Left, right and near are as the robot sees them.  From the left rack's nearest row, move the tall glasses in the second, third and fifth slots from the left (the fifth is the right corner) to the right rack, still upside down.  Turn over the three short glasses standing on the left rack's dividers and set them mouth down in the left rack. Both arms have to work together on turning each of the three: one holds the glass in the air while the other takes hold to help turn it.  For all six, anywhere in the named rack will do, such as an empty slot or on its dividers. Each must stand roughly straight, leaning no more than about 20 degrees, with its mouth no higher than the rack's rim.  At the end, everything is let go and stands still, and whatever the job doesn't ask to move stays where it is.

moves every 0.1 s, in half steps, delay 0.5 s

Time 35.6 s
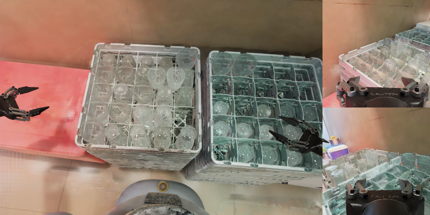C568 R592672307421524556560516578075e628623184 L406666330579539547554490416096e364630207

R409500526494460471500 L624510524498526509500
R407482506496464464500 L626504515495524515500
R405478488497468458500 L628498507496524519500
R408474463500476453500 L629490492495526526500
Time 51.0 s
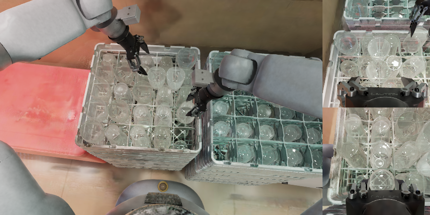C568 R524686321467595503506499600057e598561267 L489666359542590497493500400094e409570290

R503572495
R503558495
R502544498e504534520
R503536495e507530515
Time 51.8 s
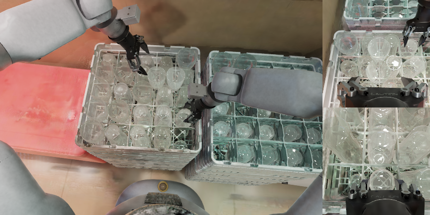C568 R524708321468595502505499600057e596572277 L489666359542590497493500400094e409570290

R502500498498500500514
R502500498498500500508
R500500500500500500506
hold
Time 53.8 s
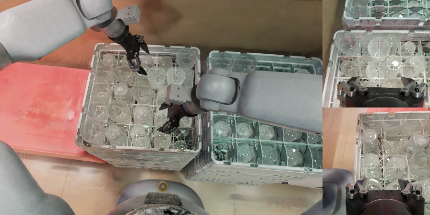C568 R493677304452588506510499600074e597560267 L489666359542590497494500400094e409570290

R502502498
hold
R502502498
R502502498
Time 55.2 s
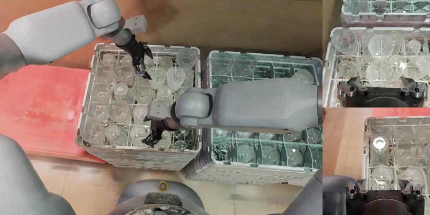C568 R481690300450587505509500600074e587566279 L494679360542591498494500400094e412576295

R494504501500500502460 L508504498500500500460
R499498504502500502460 L504496499500500500460
R498498502502500500460 L504496499500500500460
R498498502500500500460 L504496499500500500460e494506499
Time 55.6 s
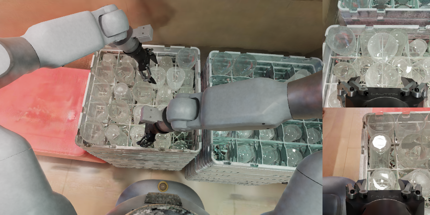C568 R477698300451587504509500600074e582571286 L498687360542591498494500400094e415579298

R498498502500500500460 L506496499500500500460e494506501
L506496499
L504498499
L504498499
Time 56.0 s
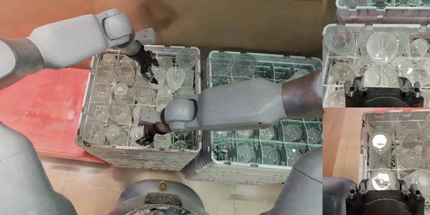C568 R476698300450587504509500600059e582575287 L498688360542591498494500400075e416581299

L504496499
L504496499
L502498500
hold
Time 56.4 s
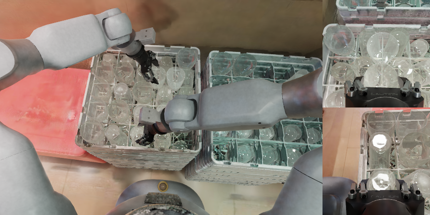C568 R476698300450587504509500600059e583573286 L499688360542591498495500400075e415581299

R500474500
R500450502
R498428502
R500422502
R498394500
R498372502
R497360505
R499360506e501416412
R532382514505504503490e515426400
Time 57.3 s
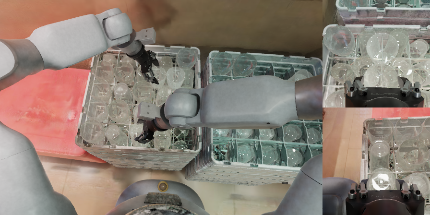C568 R477686300451587504509501600059e585567281 L499688360542591498494500400075e415581299

R570408521506506501490
R611458521502510500490
R627492519500512500490e575508414
R636510515498514500490e567512414
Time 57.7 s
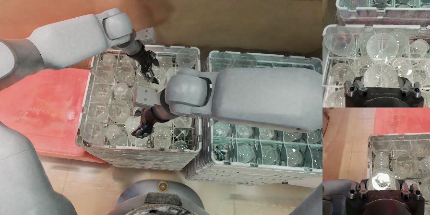C568 R476659299450587502509502600059e591556267 L499688360542591498494500400075e415581299

R635508517500512500490
R633508526500514500490
R632508530500514500490
R630506541500514502490e533520444
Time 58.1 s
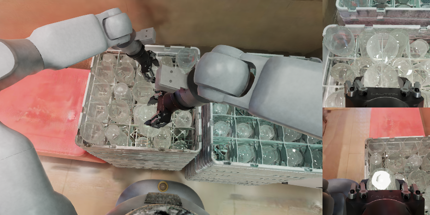C568 R496648303450586507515500599059e601551249 L499688360542591498494500400075e415581299

R628504550500514502490e519512455
R631506557500516500490
R628506560500516502490
R628508562500516500490
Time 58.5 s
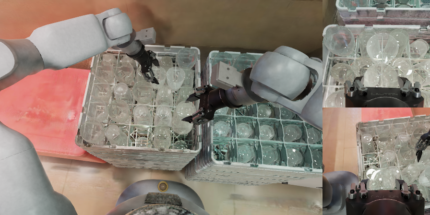C568 R524650307452587511522500597059e614556234 L499688360542591498494500400075e415581299

R628506562500516500490
R628508562500514500490
R630510561500514500490
R628510562500516500490
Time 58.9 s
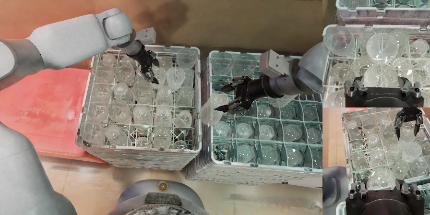C568 R550652318452587515531500595059e619560228 L499688360542591498494500400075e415581299

R628510560500516500490
R600524546500512500490e512528528
R575538533502510500490e511530524
R534546513
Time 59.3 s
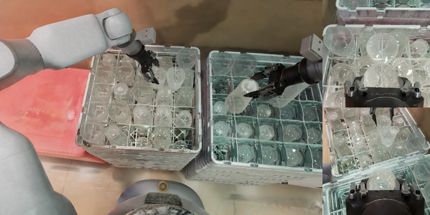C568 R575653330454587519539500592059e622564230 L499688360542591498494500400075e415581299

R513552503
R502546498
R499536496
R500518498
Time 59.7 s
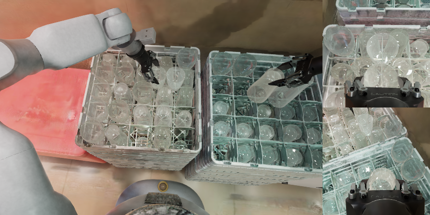C568 R596657339456586524547500588059e623568235 L499688360542591498494500400075e415581299

R499508496
hold
hold
hold
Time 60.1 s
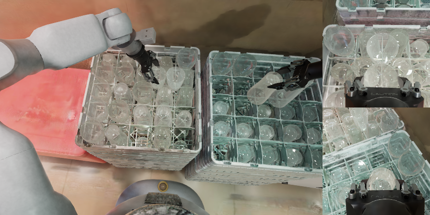C568 R597665340456586525548499588059e624571237 L499688360542591498494500400075e415581299

hold
R500500500500500500517 L500476500
R500500500500500500517 L500452500
R500500500500498500514 L500418502
R500502500498500500505 L500402500
R513474493 L503386493495494489490
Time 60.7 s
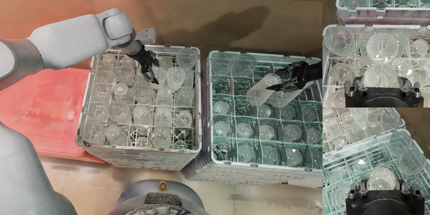C568 R597666340456586524548500588059e624572237 L499688360542591498494500400075e415581298

R522446487 L503380485489490480490
R502430463 L500424471478480466490
R477434433 L506466460469472452490
R435454418498498509500 L497500449464468449490
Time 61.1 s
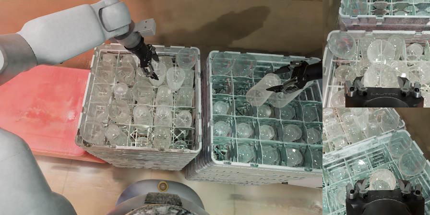C568 R597666340456586525548499588074e624571236 L499673359542591497494500400075e413576295

R410472417497500515500 L502500446466470448490
R395494441492504537500e531556454 L506496443466472448490
R387504472488506558500e535574490 L504498446466472448490
R399516487486508565500 L506498445466472448490
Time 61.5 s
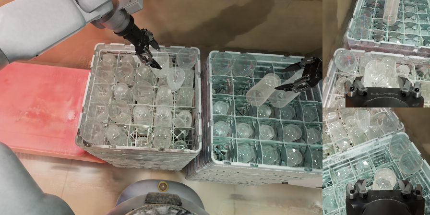C568 R597653332456586524549500587074e626571228 L500655354564577493506485401075e402576288

R402520493483508563500 L506496443466472448490
R403520495483508563500 L506496443466472446490
R405522494483508563500 L506496445466472446490
R404526492483508563500 L506498443466472448490
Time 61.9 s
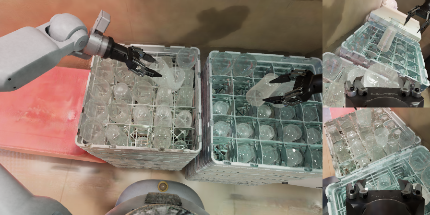C568 R577649321435573522549517586074e630578217 L500654345589545495517457411075e384591279

R404528490483508563500 L504498444466472448490
R403528489481506562500 L505498450470478457490
R403528487481506562500 L505500458474484465490
R415526488485504552500e483558590 L503496477487492480490
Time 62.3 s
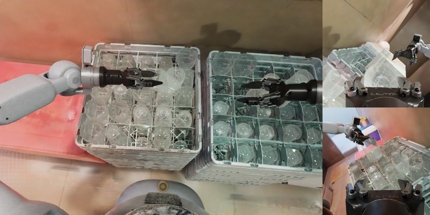C568 R556650322410536522538546580074e634590224 L501653335599507511512431428075e373605269

R431526486485502542500 L503502487495500495490
R464516494491502523500
R486512493497498505500
hold
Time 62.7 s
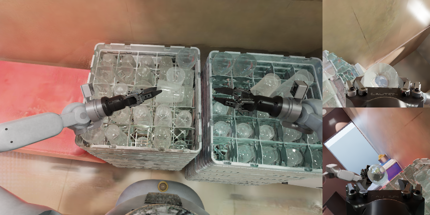C568 R539651322404499527519565574074e633596236 L501653327594482528501417444075e370613265

hold
R499504496
R499504496
hold
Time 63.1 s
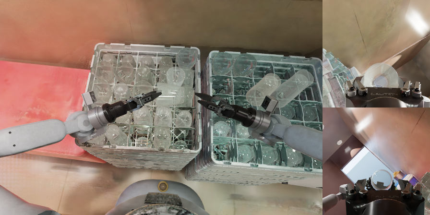C568 R528654321407477530504573568074e630604249 L501653325593478531498415447075e370615264

hold
R474498504
R451496509
R442492507
R448496505
R455498502e493510516
R459498501e494510511
R477498499498500500460
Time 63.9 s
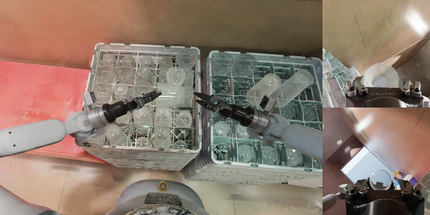C568 R523654322407478529504573569074e629605252 L501653325593478531497415447075e370615264

R491498498498500500460
R500500500500500500460
R500500500500500500460
R500500500500500500460
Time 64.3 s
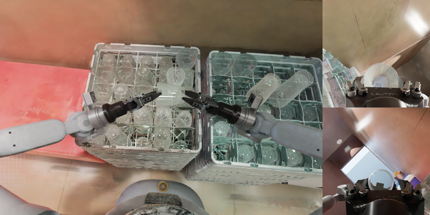C568 R514654323407478530504573569074e627606256 L501653325593478531497415447075e370615264

R500500500500500500460
L500500500502500500520
L500500500502500500520
L500500500500500500517
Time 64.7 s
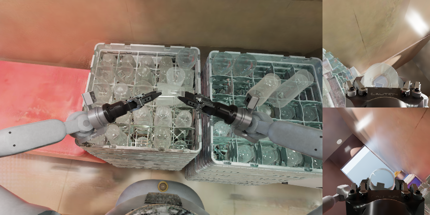C568 R513653323407477529504573568058e627606257 L501653325593478531497415447075e370615265

L498506502498498502506
R524500497500500498490 L464506504
R546500496501498496490 L428506508
R539500491508494480490 L437518530514510526500
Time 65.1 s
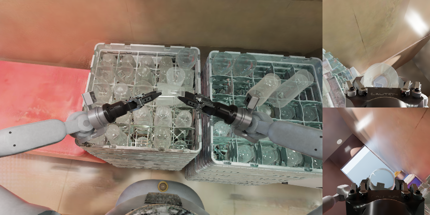C568 R513653323407477529504573568058e627606257 L501652325592477531497415447082e370615264

R517502486513488466490 L467524544529522547500
R507494476519480455490 L493518561536526553500
R503496469524476443490 L513524561535528556500
R503490469528474441490 L524520560537528557500
